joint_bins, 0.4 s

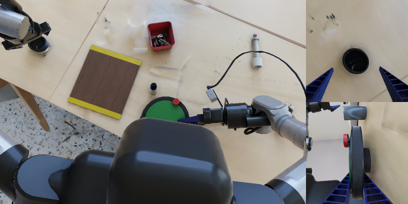R joints -53 -61 94 -77 -2 -65 37, 239 -81 52, -13 97 -21, 2 -21 -98, 24. L joints -65 80 -72 -68 85 58 43, 465 509 77, 27 20 -94, 60 -80 0, 102. Camera 92 -1 983, 21 3 -98, 14 -99 0

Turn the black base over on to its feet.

99 83 127 60 146 165 132 0 128 128 128 128 128 128 128 251
